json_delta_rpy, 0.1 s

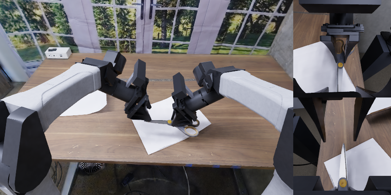R 319 -67 117, -2 75 -66, 100 -3 -7, 21. L 320 30 165, -2 -84 -53, -100 -2 7, 54. Camera -46 19 629, 69 3 -73, 3 -100 -1

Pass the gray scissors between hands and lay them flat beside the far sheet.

{"right": {"position": {"x": -0.2, "y": 1.3, "z": 0.1}, "grip": 0.00}, "left": {"position": {"x": 1.0, "y": -5.5, "z": -8.1}, "rotation": {"roll": 0.0, "pitch": -0.1, "yaw": 0.2}, "grip": 0.74}}
